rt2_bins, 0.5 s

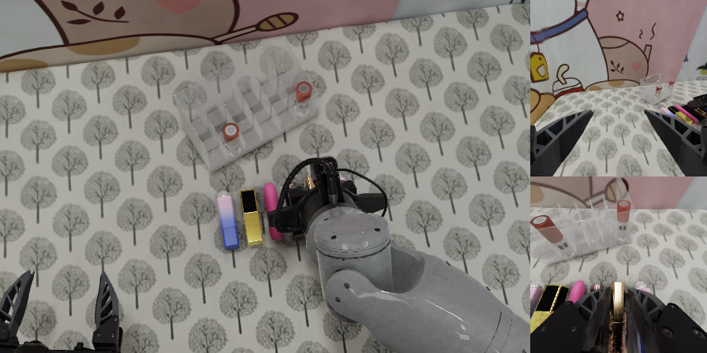R 471 -124 17, 64 1 -76, 0 -100 0, 29. L 363 194 135, 96 -17 -24, -18 -98 -2, 79. Camera 150 -5 952, 35 -5 -93, -15 -99 0

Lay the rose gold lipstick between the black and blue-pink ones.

0 128 128 162 128 128 128 166 128 128 128 128 128 128 0
